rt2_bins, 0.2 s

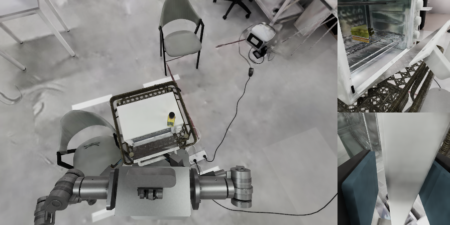R 173 -49 177, 52 70 -49, -53 -18 -83, 27. L 108 231 224, 76 -64 -6, -65 -76 -2, 82. Camera 59 -47 1412, 34 -1 -94, 0 -100 2

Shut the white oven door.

0 134 130 135 128 130 128 172 128 128 128 128 128 128 0
